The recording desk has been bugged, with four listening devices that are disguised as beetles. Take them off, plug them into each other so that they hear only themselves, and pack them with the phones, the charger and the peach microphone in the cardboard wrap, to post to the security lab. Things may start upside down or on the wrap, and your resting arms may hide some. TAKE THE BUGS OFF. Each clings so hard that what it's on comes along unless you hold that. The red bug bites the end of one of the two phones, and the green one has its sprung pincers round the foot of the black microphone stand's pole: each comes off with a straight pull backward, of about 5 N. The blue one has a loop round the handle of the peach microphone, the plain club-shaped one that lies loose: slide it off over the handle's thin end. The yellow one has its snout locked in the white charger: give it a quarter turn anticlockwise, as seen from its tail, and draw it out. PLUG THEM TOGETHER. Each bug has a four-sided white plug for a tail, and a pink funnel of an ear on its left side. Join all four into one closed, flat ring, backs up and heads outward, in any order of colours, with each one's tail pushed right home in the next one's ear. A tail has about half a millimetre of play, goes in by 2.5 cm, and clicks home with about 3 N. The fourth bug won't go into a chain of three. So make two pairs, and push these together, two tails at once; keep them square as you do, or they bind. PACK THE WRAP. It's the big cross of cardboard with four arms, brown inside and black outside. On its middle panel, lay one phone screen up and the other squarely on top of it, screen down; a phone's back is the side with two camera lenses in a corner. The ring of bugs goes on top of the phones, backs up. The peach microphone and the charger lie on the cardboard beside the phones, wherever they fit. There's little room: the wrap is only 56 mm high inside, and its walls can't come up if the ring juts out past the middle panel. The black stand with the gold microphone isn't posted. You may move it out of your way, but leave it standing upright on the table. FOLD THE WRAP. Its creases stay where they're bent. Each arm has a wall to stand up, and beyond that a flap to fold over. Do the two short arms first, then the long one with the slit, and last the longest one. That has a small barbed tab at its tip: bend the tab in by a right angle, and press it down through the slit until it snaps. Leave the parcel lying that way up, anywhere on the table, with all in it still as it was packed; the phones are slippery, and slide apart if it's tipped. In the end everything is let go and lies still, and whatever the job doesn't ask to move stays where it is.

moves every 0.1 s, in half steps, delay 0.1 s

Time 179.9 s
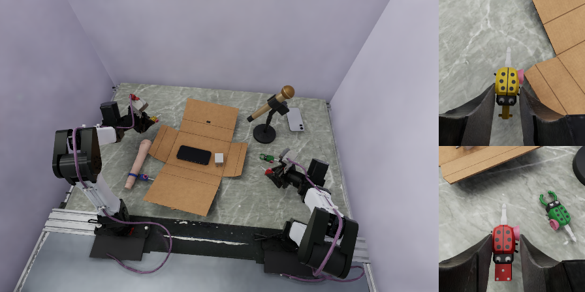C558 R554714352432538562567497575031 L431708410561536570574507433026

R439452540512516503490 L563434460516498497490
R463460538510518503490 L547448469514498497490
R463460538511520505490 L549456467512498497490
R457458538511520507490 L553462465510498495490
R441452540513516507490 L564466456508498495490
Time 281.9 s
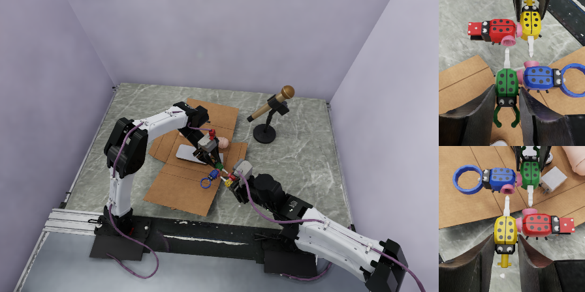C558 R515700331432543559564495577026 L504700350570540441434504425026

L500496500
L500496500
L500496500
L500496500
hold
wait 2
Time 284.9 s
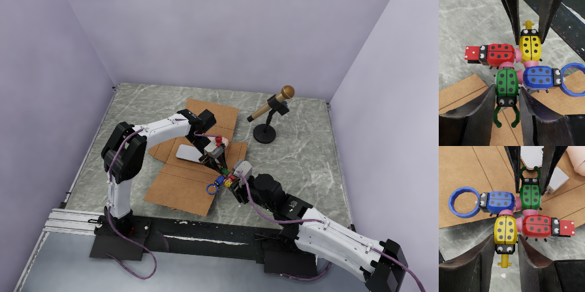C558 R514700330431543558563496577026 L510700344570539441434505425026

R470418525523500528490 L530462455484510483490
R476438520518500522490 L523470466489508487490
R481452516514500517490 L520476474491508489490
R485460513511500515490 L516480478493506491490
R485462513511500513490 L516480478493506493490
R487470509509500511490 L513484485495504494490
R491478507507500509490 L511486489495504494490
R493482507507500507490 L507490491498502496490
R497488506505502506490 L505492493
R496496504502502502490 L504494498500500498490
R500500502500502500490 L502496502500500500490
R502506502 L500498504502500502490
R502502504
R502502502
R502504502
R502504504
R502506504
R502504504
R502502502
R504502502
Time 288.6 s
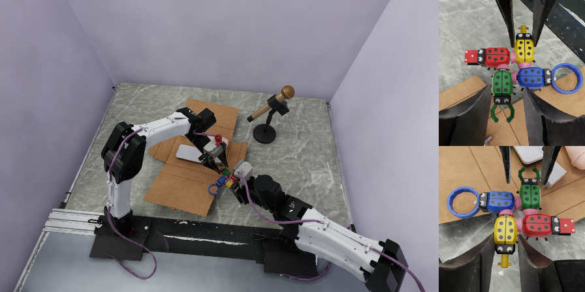C558 R516702331433545560565495576026 L510697344570539440433506426035

R494488501 L452490545
R494488501 L451498537495496507500
R494490501 L447512537493492507500
R496492502 L446518543493488507500
R496494500 L438524562492480505500
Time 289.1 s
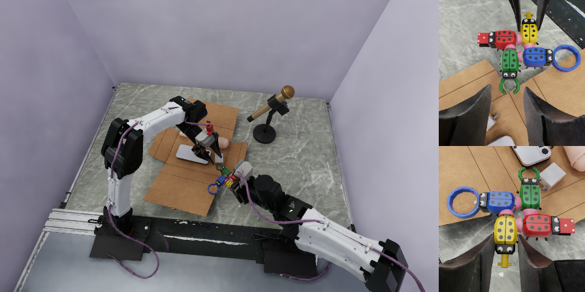C558 R516701331433544560565495576026 L503693352572539443435508424035

R498492500 L432530573492476505500
R498494500 L431530575492474503500
R498494500 L428532569492474503500
L426534563490474503500
L423536557490474503500
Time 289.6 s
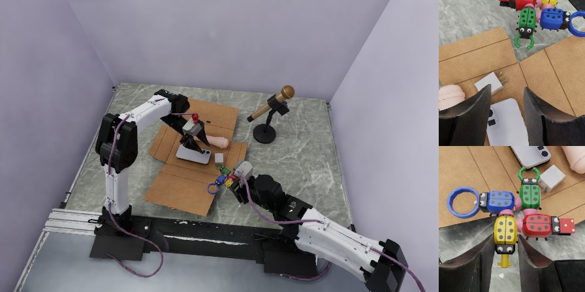C558 R515701331433543560565495576026 L491695366580538455448509415035

L437536540488480503500
R484508518498504498490 L435538534486480503500
R465516535498510498490 L431540535486478503500
R449518553498514500490 L419540540486474501500
R456516548500514502490 L431538533486478503500
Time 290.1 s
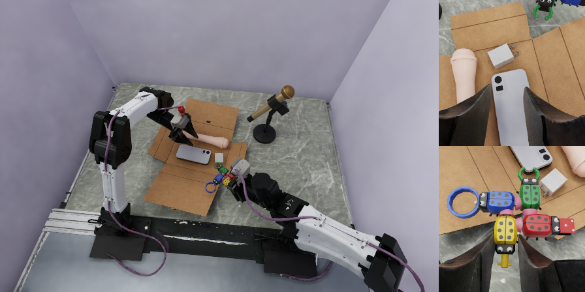C558 R512702333433545559565496576026 L480697375586537466461509408035

R459500556505518508490 L429536531488478501500
R456484564509522511490 L428538527488480501500
R443484574509524511490 L416540530488476499500
R457492560507520507490 L428538525488478499500
R461498558507520507490 L425538519486478499500
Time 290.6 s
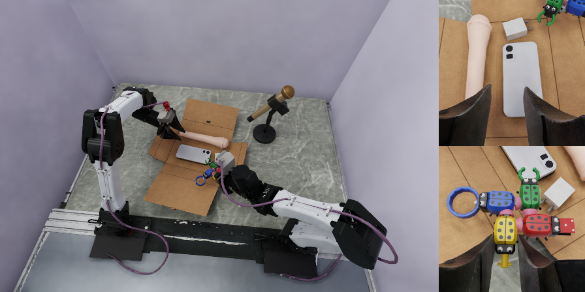C558 R502707342438548562570497572026 L466700384591536480475508403035

R463498560507522507490 L425536515486478499500
R452502571505524506490 L414538520488476499500
R463502558504522504490 L425536513486478499500
R467504555504522504490 L422538507486478497465
R467504555504522504490 L424536501486478497465
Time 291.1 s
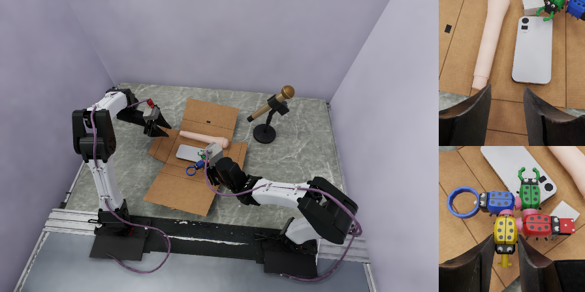C558 R492710351443547567575498566026 L452702390593535493490507401029

R458510564502524504490 L412538504486474495477
R469512553502522502490 L426536501486478497500
R474512549502522500490 L423536497486478495500
R476510546502522500490 L425536493486478495500
R469512555502522500490 L413538494486474495500
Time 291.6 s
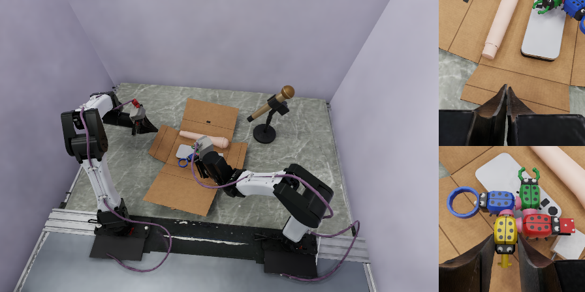C558 R483712360448546572581500559026 L438705393594534506504507400000

R484514542502518498490 L431534490486480495500
R493518535500518498490 L436536486487480495500
R497516530500518496490 L442538483487482495500
R499518528502516498490 L462556481487486495500
R506526520502512496490 L474564484490488497500
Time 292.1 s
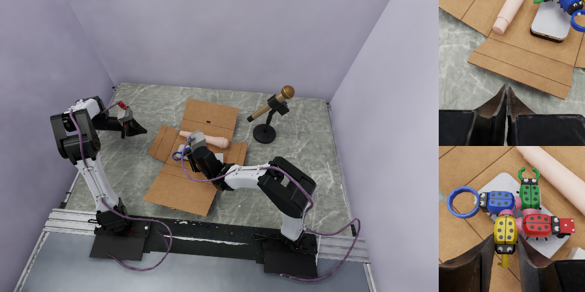C558 R476713367452545575584501554026 L426707393593532518517504402000

R519534506499510494490 L497572486492494497500
R520532504499510494490 L507568487492496497500
R520526504502510496490 L505556491492496499500
R520522504501508494490 L507548491492498499500
R522520502501508494490 L507542491492498499500
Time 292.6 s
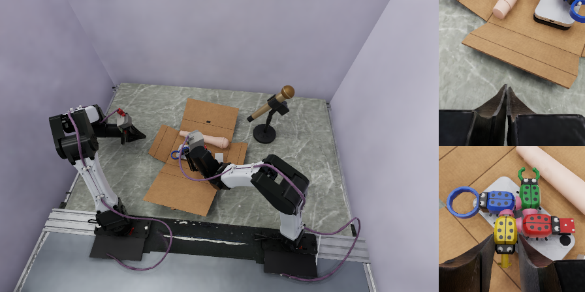C558 R475715369453545576585502552026 L424715392593531521521504402000

R524520500499508494490 L509540489490498497500
R524520500499508492490 L511544487488498497500
R524522500499508492490 L511544487488500497500
R524522500499508492490 L511542487488500497500
R522522496499506492490 L509536485488500497500
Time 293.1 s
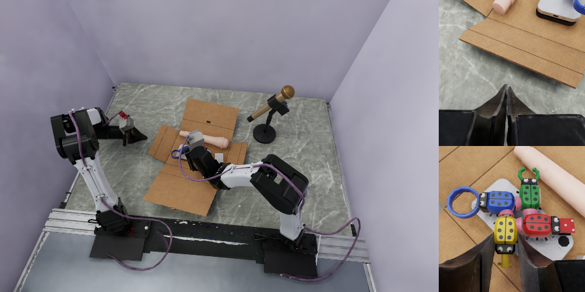C558 R475715369454544577586501551026 L425719392592531522521506402000

R516518497497504494490 L507530485488498497500
R508510497 L506526483488498497500
L507524485488498497500
L505522486488500497500
L505520486490500497500
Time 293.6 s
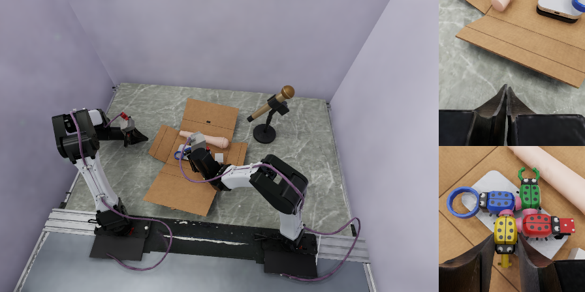C558 R478718369457546578587499549026 L425720392592531522521505402000

L505518486490500497500
L505514487492500497500
L503506492
L502502496
hold
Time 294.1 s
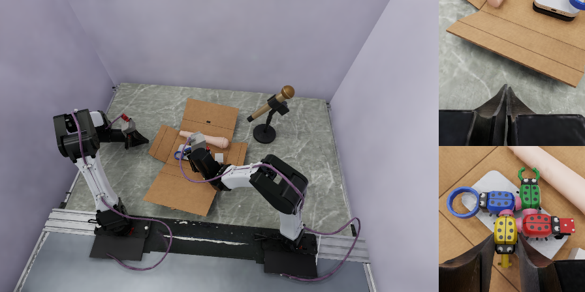C558 R478718369457546578587499549026 L426723391593531521522501402000

hold
hold
hold
hold
hold
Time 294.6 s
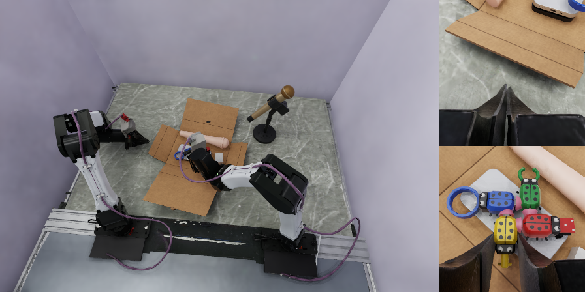C558 R478718369457546578587499549026 L426723390593531521522501402000

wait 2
R492500499
R488504499
R484508498502500502490
R484510500
R486510503
R489504507
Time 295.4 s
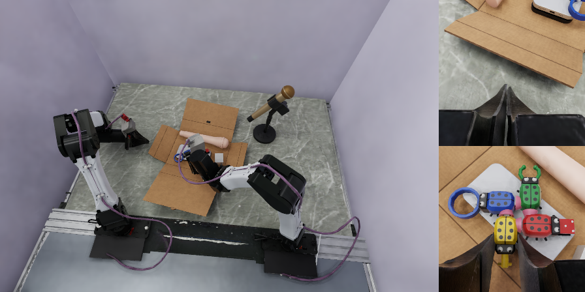C558 R477720368457547577587499550026 L426723390593531521522500402000

R491504507
R493504507
R494502505
R494502505
R496502504
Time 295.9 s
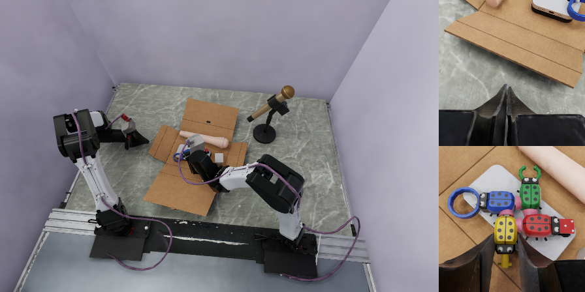C558 R476720368457546578587499549026 L426723390593531521522500402000

R496502504
R496502502
R496502502
hold
hold
hold
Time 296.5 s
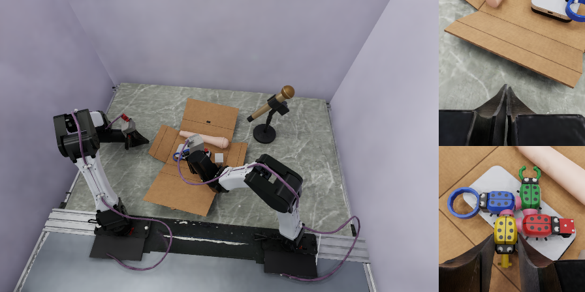C558 R476720369457545578587499549026 L426723390593531521522500402000

hold
hold
R500500500500500498514
R500502500500500498509
R500500500500500498508
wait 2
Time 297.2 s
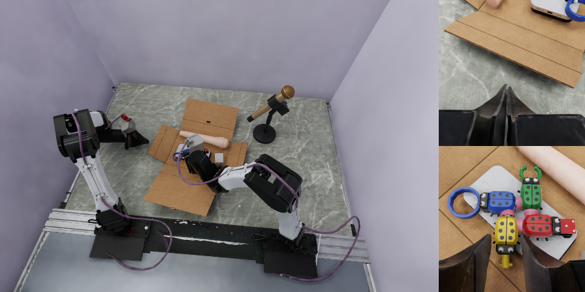C558 R475721369457545578587499549035 L426723390593531521522500402000

hold
R502494498
R504490496
R505480493
R505468491
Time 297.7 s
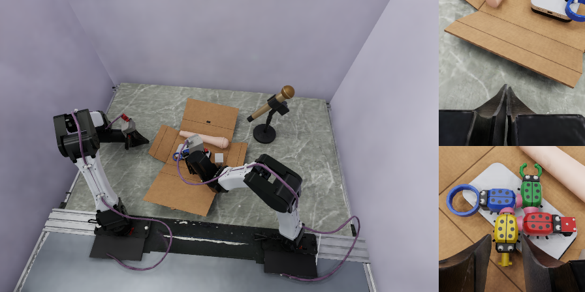C558 R476721368457546578587498549035 L426723390593531521522500402000

R509448487
R512428483
R514420481505500506500
R516422480505500506500
R534440477503498506500
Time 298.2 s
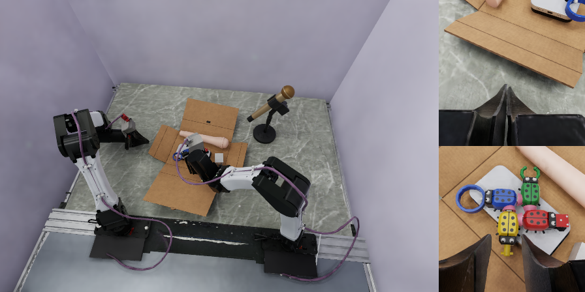C558 R476714366457546578587498550035 L426723390593531521522500402000

R552458471502494504500
R575466463502488504500
R584468456502482504500
R587464460505478506500
R587466468507474507500
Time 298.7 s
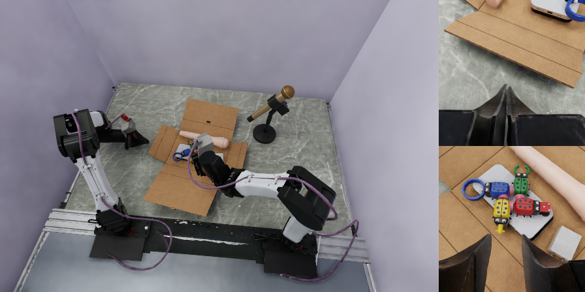C558 R485705360452543577585500553035 L426723390593531521522500402000

R587474468509470507500
R587482468509466507500
R560488472509470505500
R556492477511466509500
R558500478511462509500
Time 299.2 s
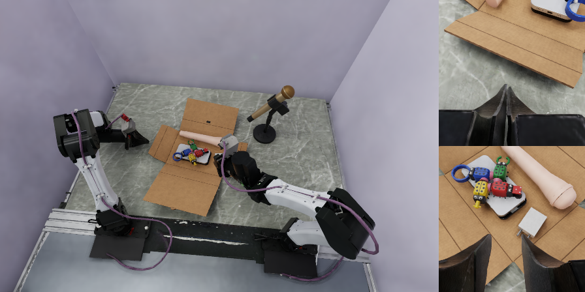C558 R503700356443538573579503561035 L426723390593531521522500402000

R580514476511458509500
R556504479511464509500
R544500476515456513466
R540504478517450514466
R558518478515448515478
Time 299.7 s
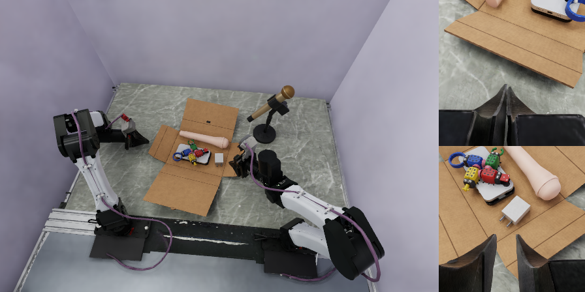C558 R517701356432533566571505570012 L426723390593531521522500402000

R563530488517448514500
R547536486520442516500
R539540486522438516500
R529542491526442516500
R518528496530446515500
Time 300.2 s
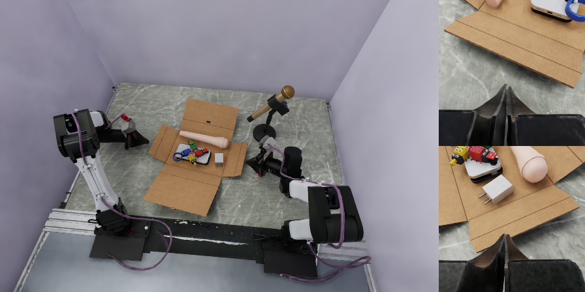C558 R533712360420527553558512581000 L426723390593531521522500402000

R509512509534452515500
R505498512533460513500
R503496508531468511500
R502500500525474508500
R502502498519478508500
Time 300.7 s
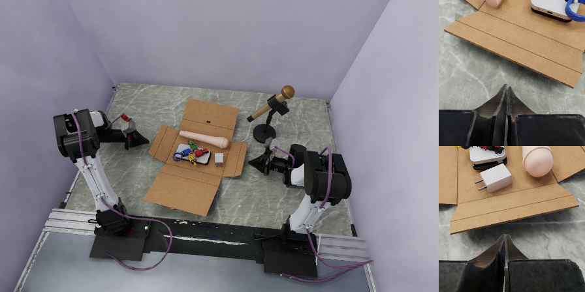C558 R535719364410518539541509591000 L426723390593531521522500402000

R504502498515482507500
R504502498513484507500
R503502494511484507500
R503502494509486507500
R503504494509486507500
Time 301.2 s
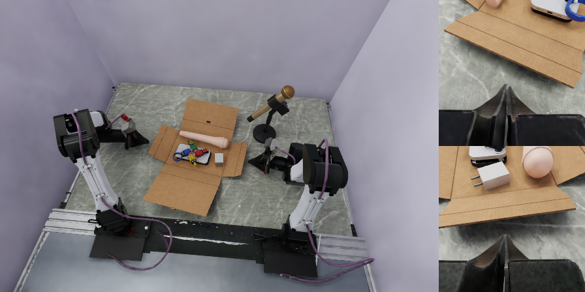C558 R536722367408515535536505593000 L426723390593531521522500402000

R503504492507488507500
R503500488507488507500
R503494486507490505500
R503490486507490505500
R501490486505492506500
